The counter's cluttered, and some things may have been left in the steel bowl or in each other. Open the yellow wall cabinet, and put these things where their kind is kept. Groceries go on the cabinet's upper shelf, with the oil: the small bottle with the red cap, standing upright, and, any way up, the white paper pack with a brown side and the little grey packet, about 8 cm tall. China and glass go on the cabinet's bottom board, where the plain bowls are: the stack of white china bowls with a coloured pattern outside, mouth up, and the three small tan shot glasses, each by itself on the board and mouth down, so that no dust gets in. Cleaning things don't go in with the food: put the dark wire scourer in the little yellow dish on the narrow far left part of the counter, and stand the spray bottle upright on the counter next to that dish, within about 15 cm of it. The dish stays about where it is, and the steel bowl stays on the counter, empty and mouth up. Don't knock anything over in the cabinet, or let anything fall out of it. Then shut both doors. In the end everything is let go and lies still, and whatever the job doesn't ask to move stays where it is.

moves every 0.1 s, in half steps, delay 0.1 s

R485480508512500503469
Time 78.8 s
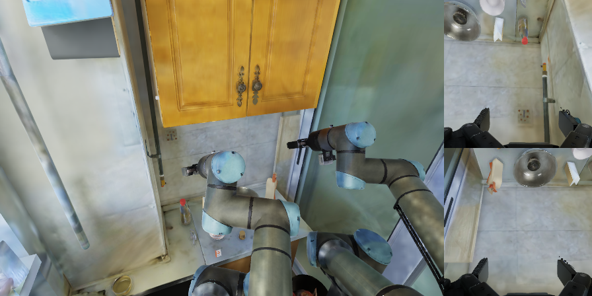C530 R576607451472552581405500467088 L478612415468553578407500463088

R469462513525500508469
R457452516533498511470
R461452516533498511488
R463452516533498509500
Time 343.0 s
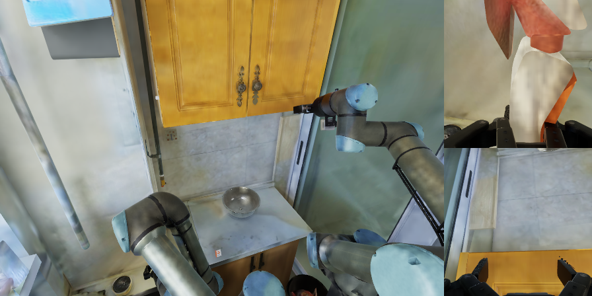C530 R584576468484543589402500482088 L421731403451542577586507551033

L470504485500494500490
L471504487500492500490
L469506489500492500490
L469506489500492500490
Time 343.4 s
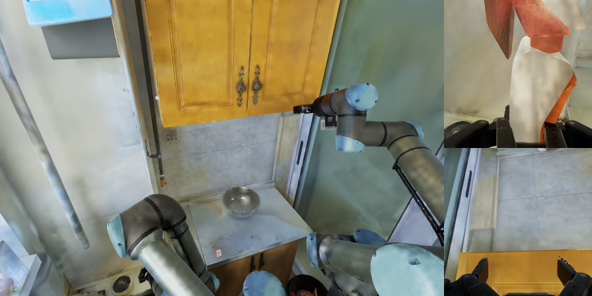C530 R584576468484543589402500482088 L415732401448542574584507555033

L469506489500492500490
L473504489498492500490
L475504490500494500490
L481504492
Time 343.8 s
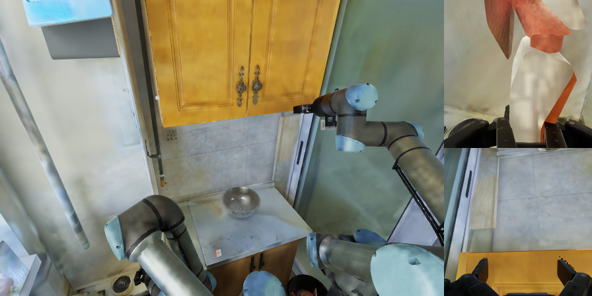C530 R584576468484543589402500482088 L410734399444543571581507559033

L486508497500496500490
L492514501
L492518505
L494518505500498500490
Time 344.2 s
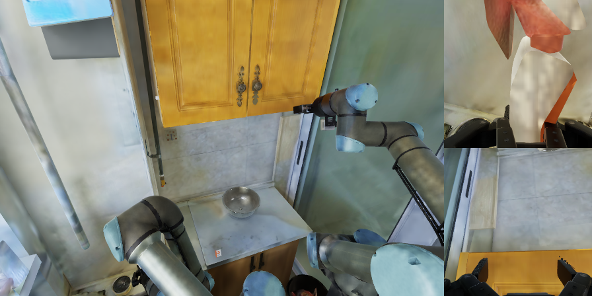C530 R584576468484543589402500482088 L407735398443543570579507561033

L494516503
L496514502
L496508502
L500510502
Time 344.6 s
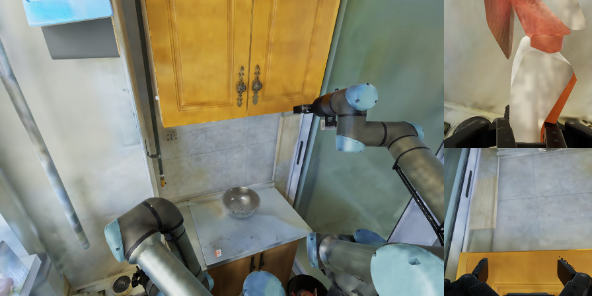C530 R584576468484543589402500482088 L406737399442543569579507561033

L500510500
L500512500
L500510502
L500508502
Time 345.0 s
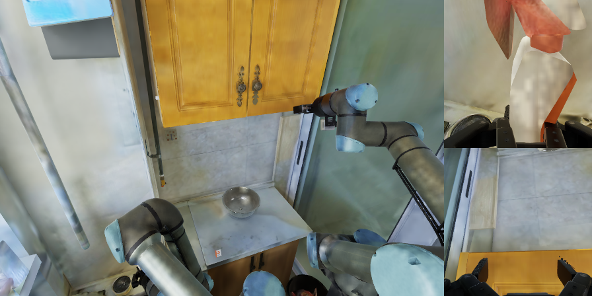C530 R584576468484543589402500482088 L406739399442543569579507561033

L502508500
L500506500
L502508500
L500506502
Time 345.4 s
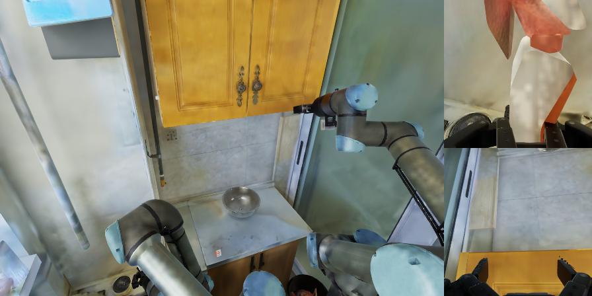C530 R584576468484543589402500482088 L406740399442543569579507561033

L502508500
L500506502
L502508500
L500506502
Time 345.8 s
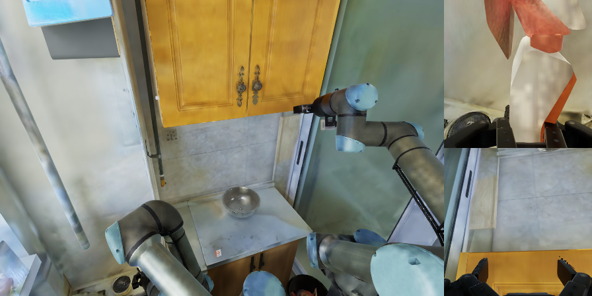C530 R584576468484543589402500482088 L406741399442543569579507561033

L500506502
L500506502
L502508500
L502508500
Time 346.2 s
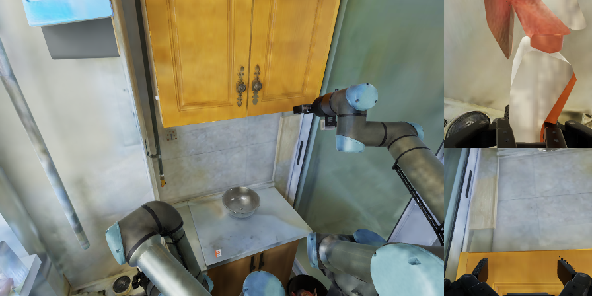C530 R584576468484543589402500482088 L406742400442543569579507561033

L502504500
L502504500
L502504500
L502504500
L502504500
L502504500
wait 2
L502504500500498500540
